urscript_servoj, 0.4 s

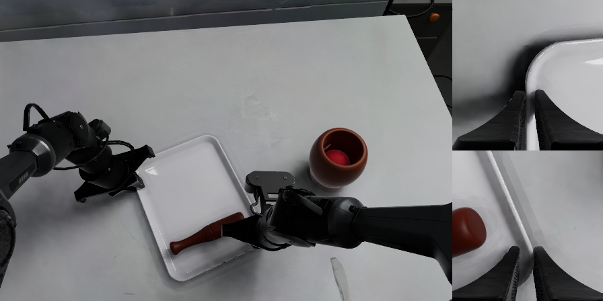R joints 57 102 -45 -14 29 69, 218 -75 23, 21 7 -98, -13 -99 -9, 11. L joints -7 114 -70 -24 47 -14, 355 154 18, 9 -36 -93, 27 -89 37, 8. Camera 17 23 745, 47 -7 -88, -14 -99 0
servoj([0.9948, 1.7728, -0.7924, -0.2475, 0.5067, 1.2020]) # right
rq_move(226) # right
servoj([-0.1284, 1.9959, -1.2159, -0.4148, 0.8264, -0.2403]) # left
rq_move(234) # left

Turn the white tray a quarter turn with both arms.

servoj([1.1465, 1.7355, -0.7556, -0.3278, 0.5936, 1.6446]) # right
rq_move(255) # right
servoj([-0.1984, 2.0761, -1.3984, -0.3749, 0.9449, -0.1402]) # left
rq_move(255) # left
